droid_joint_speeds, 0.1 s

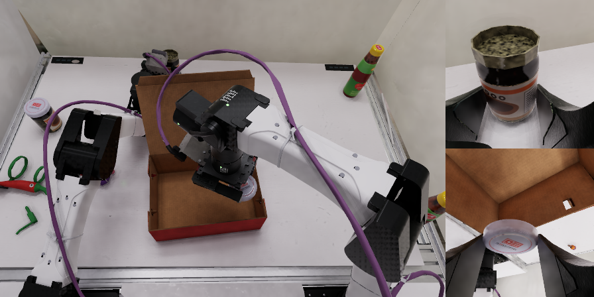R joints 50 112 105 -82 3 -15, 234 -60 145, 5 -3 -100, 90 -42 6, 62. L joints -13 156 105 52 2 0, 687 144 37, 97 -25 2, -25 -97 0, 60. Camera -1 5 702, 51 -4 -86, -2 -100 4

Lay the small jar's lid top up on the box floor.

[0.00, -0.01, -0.01, 0.00, 0.00, 0.00, 0.76, 0.01, 0.02, 0.02, 0.01, 0.01, -0.01, 0.73]
